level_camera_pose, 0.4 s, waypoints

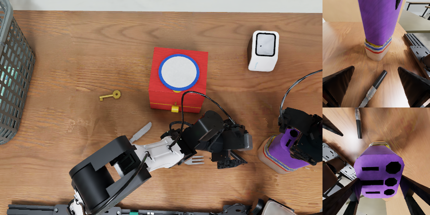R 366 715 157, -2 100 -2, 59 3 80, 70. L 234 796 173, 89 45 -3, -3 1 -100, 91. Camera 893, -1 94 35, 100 1 0
R591679289498600498559503580070 L559699293589545497497501400091

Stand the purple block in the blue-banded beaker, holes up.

R592681290499600500560500580029 L559699293589545497496501400091
